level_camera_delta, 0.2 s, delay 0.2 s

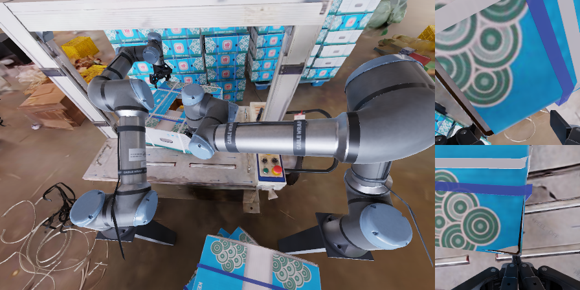R -115 604 473, -7 99 12, 98 10 -19, 0. L -425 619 1000, -20 98 0, -66 -13 -74, 88. Camera 757, -3 80 60, 100 4 0

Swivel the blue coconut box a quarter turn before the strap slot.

R509496507500498499500 L489496494499497499499
